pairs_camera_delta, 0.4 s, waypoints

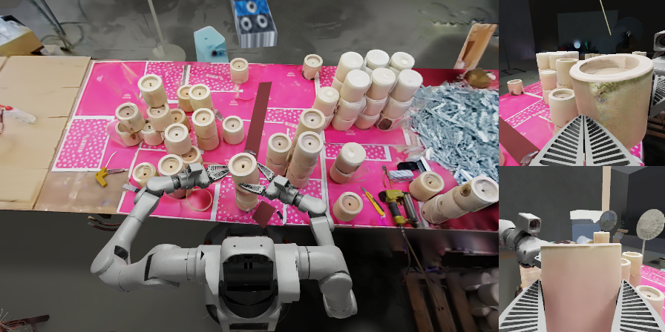R -5 36 1279, -82 -41 39, 56 -73 41, 117. L -88 14 1312, 88 -23 41, 41 81 -42, 0. Camera 1525, 0 -47 -88

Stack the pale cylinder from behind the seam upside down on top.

R: position x=-3 y=+0 z=-5 rotation rx=+0.7 ry=-0.7 rz=-0.4 grip=-3 | L: position x=+6 y=+0 z=-5 rotation rx=+0.0 ry=+0.9 rz=+0.3
